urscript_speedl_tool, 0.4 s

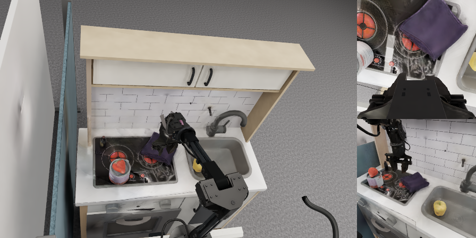R 132 770 506, -2 100 1, 91 2 42, 27. Camera 948, 17 76 63, 97 -22 0

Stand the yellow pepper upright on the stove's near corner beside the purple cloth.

speedl(in_tool([-0.016, 0.118, 0.003, -0.01, -0.01, 0.30]), a=5)
rq_move(122)
